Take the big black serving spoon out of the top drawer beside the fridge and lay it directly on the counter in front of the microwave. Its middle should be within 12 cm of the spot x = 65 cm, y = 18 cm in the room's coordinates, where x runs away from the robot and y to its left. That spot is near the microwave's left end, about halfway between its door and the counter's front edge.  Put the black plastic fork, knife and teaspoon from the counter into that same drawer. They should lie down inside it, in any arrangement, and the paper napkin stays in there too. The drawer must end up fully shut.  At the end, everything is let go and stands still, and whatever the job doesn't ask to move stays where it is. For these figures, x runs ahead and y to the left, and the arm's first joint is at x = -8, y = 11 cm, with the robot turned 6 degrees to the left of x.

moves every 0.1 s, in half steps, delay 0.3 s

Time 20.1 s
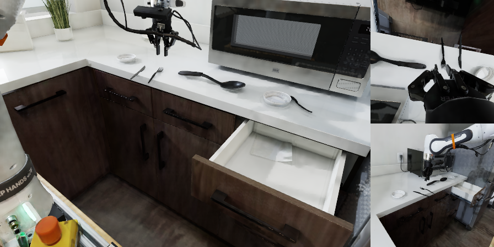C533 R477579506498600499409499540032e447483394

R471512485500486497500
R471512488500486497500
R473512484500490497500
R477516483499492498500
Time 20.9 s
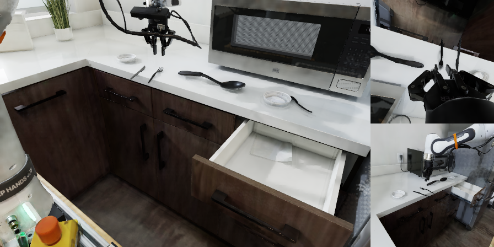C533 R474579505500600502405500532032e445480392

R504500502
R504500502
hold
R498498504
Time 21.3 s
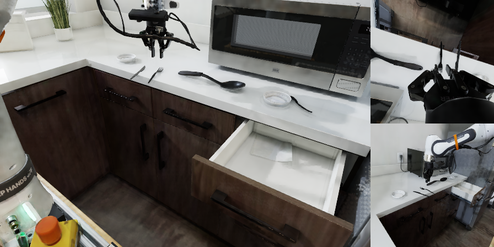C533 R473580503500600500405500531032e444479391

R498498504
R498498504
R498498504
R498498504
R498500504
R488526495
R479552484
R469578476498498501500
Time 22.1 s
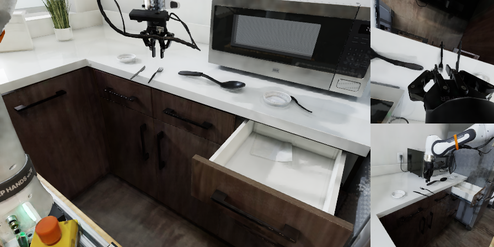C533 R473580503500600501405500531032e444479391

R474592475
R482596481
R491576489
R496558495
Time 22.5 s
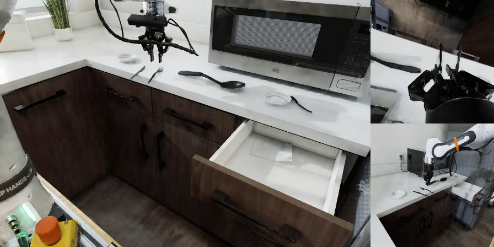C533 R471586502499600501405499530032e445480391

R499538498
R500526500500502494500
R500520500500502494500
R500520500499504493500
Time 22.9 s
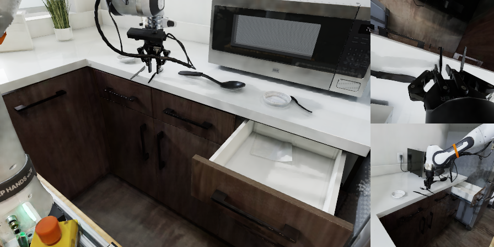C533 R469596500497600500405497530032e446482393

R502518499498504494500
R500516500499504496500
R500516500499502496468
R502514499499502496468
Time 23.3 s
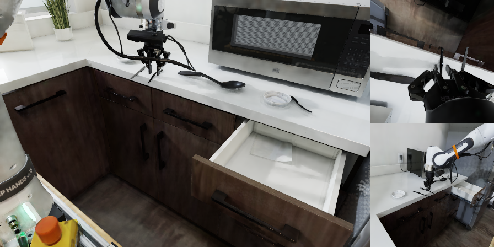C533 R469597500498600501405498530032e446482393

R500514500499502496471
R500514500500502497481
R498510501500502497491
R498510501500502500491
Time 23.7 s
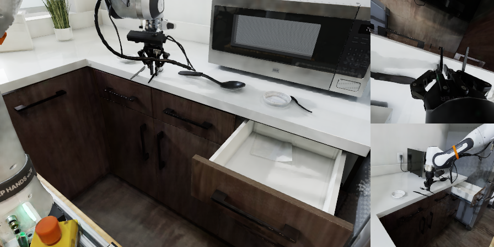C533 R469598500499600500405499530014e446482393

R497510500500500500491
R497510500
R497510500
R497510500
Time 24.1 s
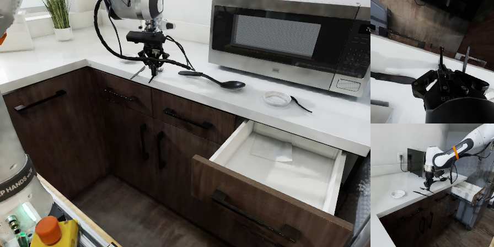C533 R469598500500600500405500531009e446482393

R497510500
R497470500
R497432500
R497398500
R499368498
R498386491
R495418488
R494454487497498505491
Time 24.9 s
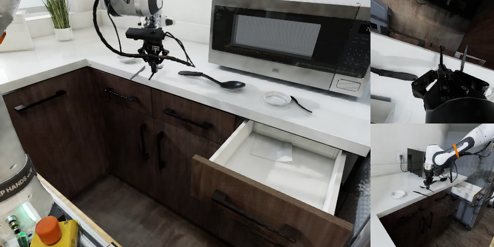C533 R469593501501600501405501531009e445481392

R494474487495498507491
R492480488496498508491
R495480491497498505491
R496480495
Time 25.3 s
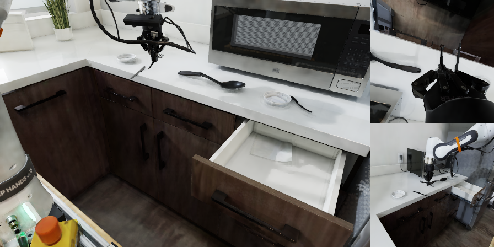C533 R470583501503600502405502532009e443477390

R499486498
R497492500
hold
hold
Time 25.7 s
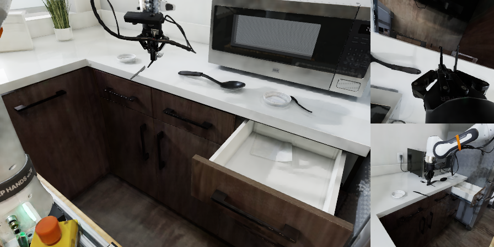C533 R469581500500600500405500531009e443477389

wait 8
R518506493500506500491e506500498
R566512470500526500491e515502490
R635522433498556501491e529502478
R706532388498590501491e544502462
R761538338498618501491e555502448
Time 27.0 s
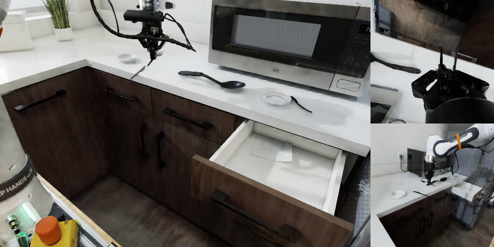C533 R470581499500600500405500532009e443476388

R693526375501590502491e540500458
R701526345503602500491e539498451
R710526308503624497491e537496442
R654520351502598496491e525494455
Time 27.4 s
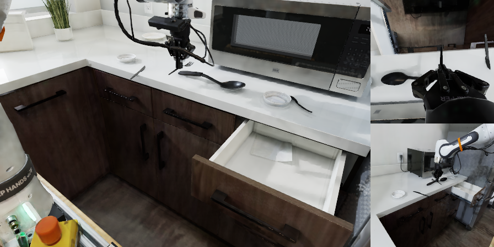C533 R500585481498600497427501568009e449477383

R670518305500608494491e527494443
R667516271502622493491e525492437
R621510324502594493491e514490451
R615508299502596493491e513490444
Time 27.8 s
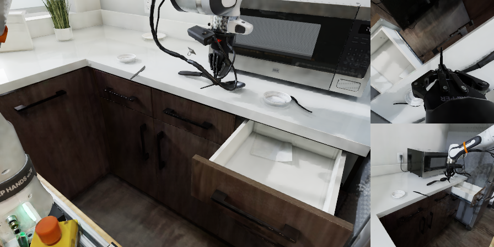C533 R532589454497600498472501596009e456478375

R598504301502596493491e510488447
R585500307502594493491e505488451
R559498350502572493491e500488460
R527498417502544496491e495490478
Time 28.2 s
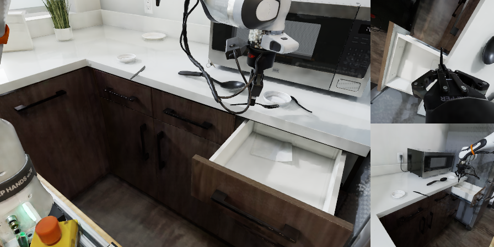C533 R555591421498600499523502597009e461478367

R502498475502524496491
R491498505502512496491
R491498511500508497491
R492498506500506497491
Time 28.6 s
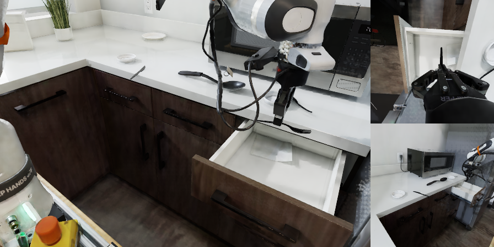C533 R565591398498600499554501584009e463477361

R494498502500506497491
R494498500
R496498498
hold
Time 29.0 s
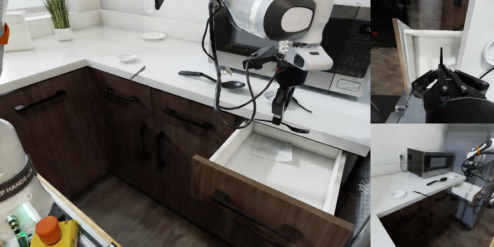C533 R565591399499600500556501583009e462477361

hold
hold
hold
hold
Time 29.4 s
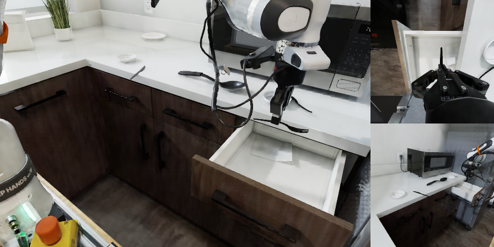C533 R564591399500600500557500582009e461476361

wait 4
R503532500
R503562500
R503590500
R503606500
R506610500
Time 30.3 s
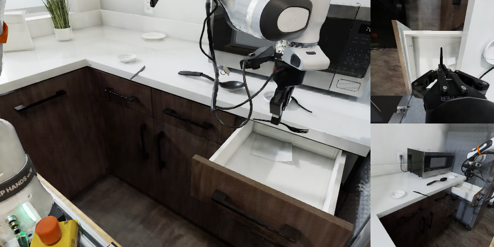C533 R564592399500600500557500582009e462477361

R507608502
R507604502
R510604502
R510602502
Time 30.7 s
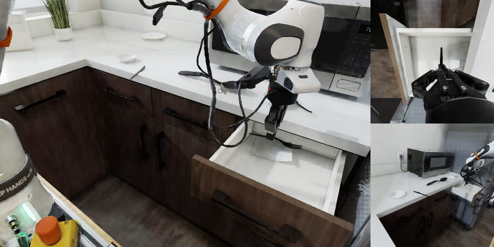C533 R563606399499600500558500582009e466481362

R511604501
R513604502
R517582504
R520560504
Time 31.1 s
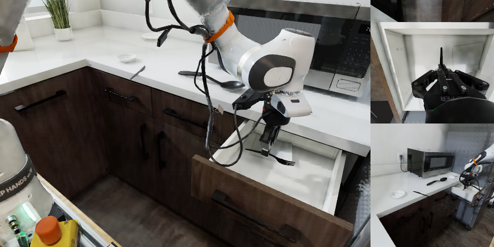C533 R562621398499600501558500582009e471488364

R522540505
R522522505497498497515
R521514506497498497515
R520510504497498497514
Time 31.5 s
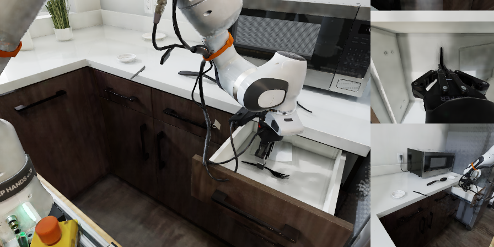C533 R561632398499600501558500582009e475494365

R517508504499498498505
R517510501
R515510503
R514510501
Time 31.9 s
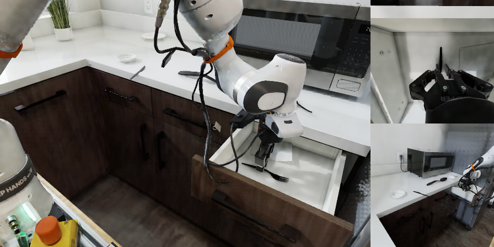C533 R562633398500600501558499582024e475495366

R508508501
R506504500
hold
hold
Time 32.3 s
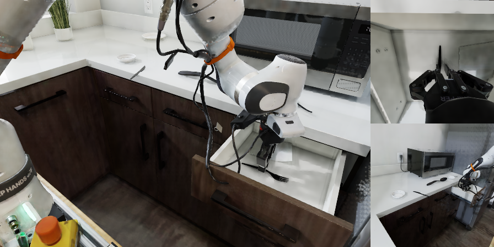C533 R564634399500600500557499582023e476496366

R496448501
R494398500
R492354499500500503508
R486324499500500503508
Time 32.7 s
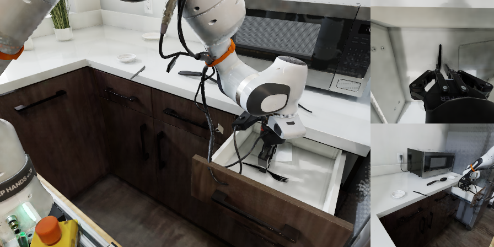C533 R565635399501600500557499582023e476496366

R479316497500500503507
R475320495
R469350495
R466376494
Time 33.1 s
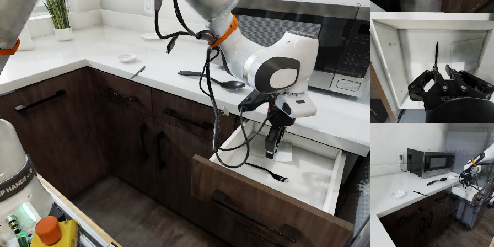C533 R568617399501600499557500582031e472489365

R468426496
R469466498
R470492499
R472502501
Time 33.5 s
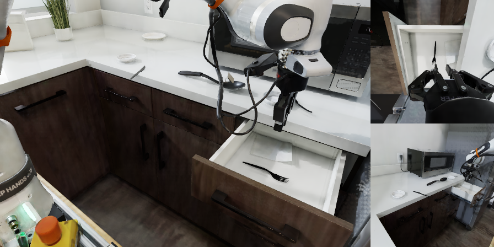C533 R568594399502600498557500582032e464479362

R473502499
R474500501
R479496500
R483494501
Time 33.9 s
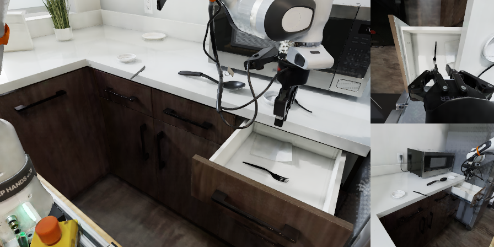C533 R567591399501600498557501582032e462478362

R488492502
R494494502
hold
hold
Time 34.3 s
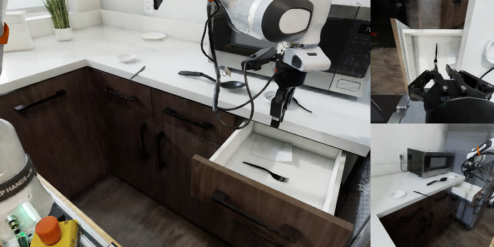C533 R564592399500600499558501582032e462477361

R504502499
R504502499
R504502499
R506502500
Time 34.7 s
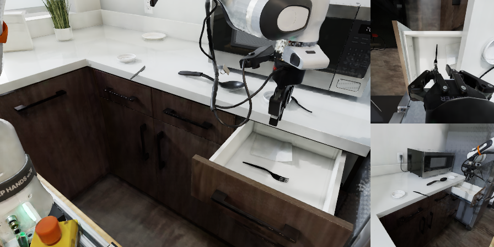C533 R563591399500600500558500582032e461476361

R504502502
R504502502
R504502502
R504502502
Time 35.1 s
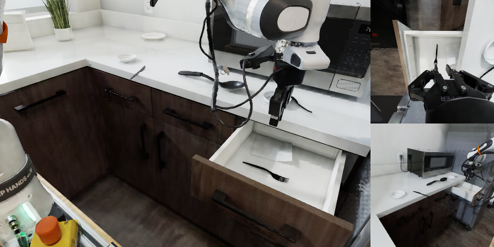C533 R564591399500600500557500582032e461476361

R496502527500492500500e501504507
R470502594500468500500e498506525
R424502691500432503500e492510552
R363500787497394503500e482514581
R387500728496416501500e486514567
R342494758493396501500e478516579
R292486777493370498500e470520588
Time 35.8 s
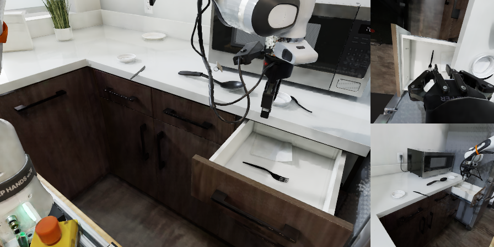C533 R557590415499600502539499592032e460476364

R342488706493398498500e479520568
R286482730495384497500e465520579
R239474727496368495500e455522583
R305480666497398497500e468520564
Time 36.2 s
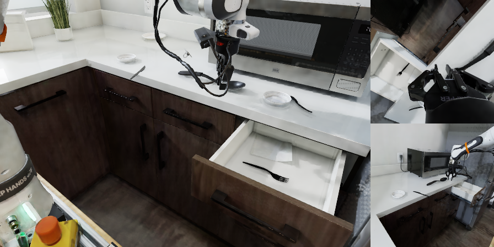C533 R527589458497600501482498598032e455477376

R273474662498396494500e458520568
R273470638499396493500e455520562
R276468622500400494500e457520558
R327476590500424494500e465518545
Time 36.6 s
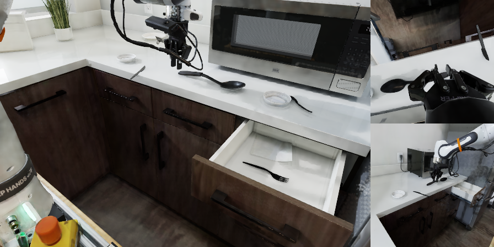C533 R488585491497600501430498571032e447478386

R412486548498456494500e482516531
R484498521498478494500
R522504510498492494500
R526506506497496497500
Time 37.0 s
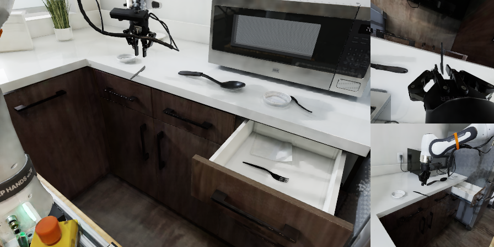C533 R452580508498600501405497532032e440478393

R521504506
R515502508
R509500508
R504500507
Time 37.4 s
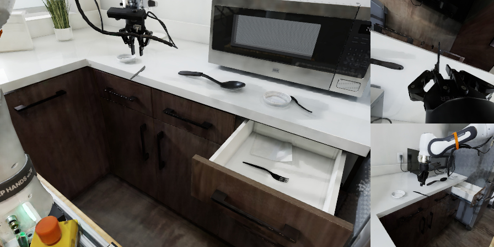C533 R451580509498600501404498526032e440479394

R498500504
R495500504
R496498501
hold
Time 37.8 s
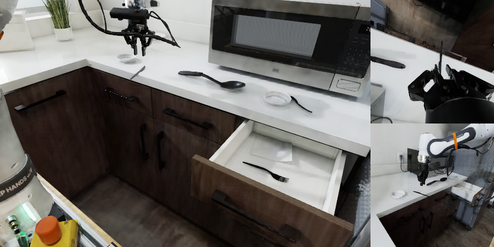C533 R453580510499600500403499526032e441480395

hold
hold
hold
R494528492
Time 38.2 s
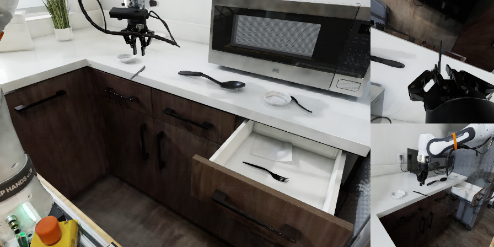C533 R453580510499600500403499525032e441481396

R487558488
R481584484500504497500
R482594489
R488590492
R496568495
R500548497
R502530499
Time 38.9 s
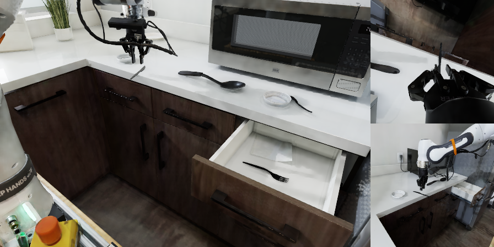C533 R450590509499600498403500525032e442483397

R502520499
R502516499
R502516499
R502516499
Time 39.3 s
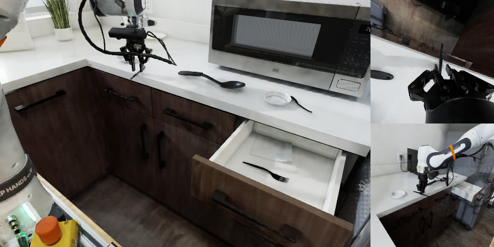C533 R450598508499600498403500526032e443486399

R502516499
R502512499
R502510499
R502510499504502499468
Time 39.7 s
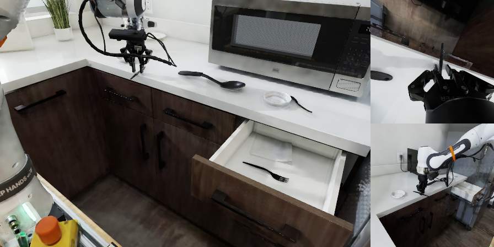C533 R450599508499600498403500526032e443486399

R502510499504502499468
R499510496504502499471
R496510493502500499481
R494510492503500500489
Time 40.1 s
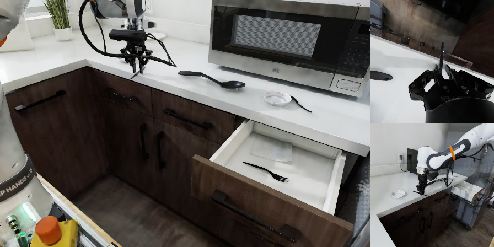C533 R450599509500600499403500526024e443486399

R495508491503500500489
R497508490500500500489
R495508488
R497508487
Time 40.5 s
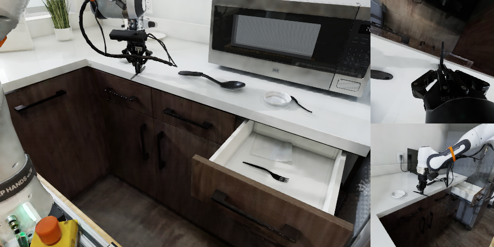C533 R451599509500600500403500526011e443486399

R497508487
R497508487
R497470487
R498430488
R498392491
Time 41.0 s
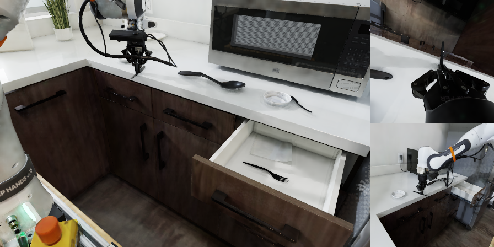C533 R451599509500600501403500526011e443486399

R499358493
R498378494
R497414497
R497450500500498506490
